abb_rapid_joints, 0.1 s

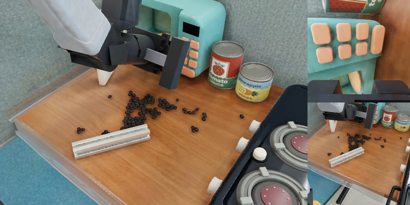R joints 16 116 55 34 10 96, 506 159 54, 89 7 -45, -45 -2 -89, 13. Camera 51 -240 393, 58 49 -65, 64 -77 -1
MoveAbsJ [16.1,116.2,55.0,33.8,10.3,95.8], vmax, fine, tool0;
g_MoveTo 13.2;

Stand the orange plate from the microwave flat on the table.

MoveAbsJ [16.2,116.9,55.9,33.5,10.3,95.8], vmax, fine, tool0;
g_MoveTo 12.7;
